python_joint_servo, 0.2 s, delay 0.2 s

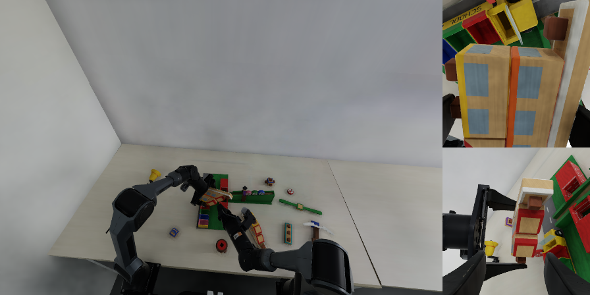R joints 74 92 -27 58 -52 39, 236 -9 174, 82 47 -33, -7 -49 -87, 50. L joints -25 110 -73 -29 52 -79, 323 67 114, -5 -43 -90, 91 -39 13, 90. Camera -93 -7 906, 69 4 -72, 10 -99 3
right.servo_j([1.295, 1.598, -0.467, 1.018, -0.907, 0.678])
right.gripper.move(0.050)
left.servo_j([-0.429, 1.912, -1.272, -0.499, 0.901, -1.375])
left.gripper.move(0.090)

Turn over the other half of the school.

right.servo_j([1.244, 1.680, -0.503, 0.964, -0.950, 0.729])
right.gripper.move(0.051)
left.servo_j([-0.463, 1.878, -1.287, -0.546, 0.927, -1.518])
left.gripper.move(0.050)
